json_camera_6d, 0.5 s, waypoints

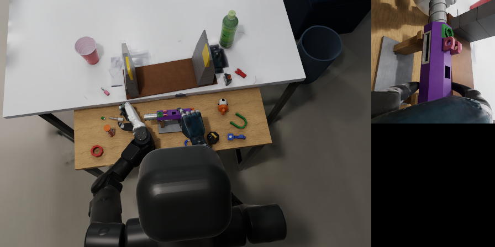R -28 -33 1235, -62 -33 72, -11 -86 -49, 40, tips -20 92 158, -25 153 172, -25 101 110, -42 106 103, -57 111 98. L -287 -20 1340, -79 13 59, 17 -89 42, 32, tips 7 92 165, 4 138 181, 26 102 112, 42 102 104, 58 110 101. Camera 1219, -1 -33 -95
{"right": {"position": [-0.028, -0.033, 1.235], "rotation": [-0.780, 0.381, -0.496, -0.111, -0.864, -0.490], "gripper": 0.040, "thumb": [-0.020, 0.092, 0.158], "index": [-0.025, 0.153, 0.172], "middle": [-0.025, 0.101, 0.110], "ring": [-0.042, 0.106, 0.103], "little": [-0.057, 0.111, 0.098]}, "left": {"position": [-0.287, -0.020, 1.340], "rotation": [-0.585, -0.433, -0.686, 0.167, -0.892, 0.420], "gripper": 0.032, "thumb": [0.007, 0.092, 0.165], "index": [0.004, 0.138, 0.181], "middle": [0.026, 0.102, 0.112], "ring": [0.042, 0.102, 0.104], "little": [0.058, 0.110, 0.101]}}

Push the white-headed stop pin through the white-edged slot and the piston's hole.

{"right": {"position": [-0.029, -0.031, 1.237], "rotation": [-0.779, 0.383, -0.496, -0.118, -0.867, -0.484], "gripper": 0.000, "thumb": [-0.020, 0.091, 0.158], "index": [-0.025, 0.152, 0.172], "middle": [-0.025, 0.101, 0.110], "ring": [-0.042, 0.106, 0.103], "little": [-0.057, 0.111, 0.098]}, "left": {"position": [-0.286, -0.017, 1.343], "rotation": [-0.593, -0.432, -0.679, 0.164, -0.891, 0.423], "gripper": 0.026, "thumb": [0.007, 0.093, 0.165], "index": [0.004, 0.138, 0.181], "middle": [0.026, 0.102, 0.112], "ring": [0.042, 0.102, 0.104], "little": [0.058, 0.110, 0.101]}}
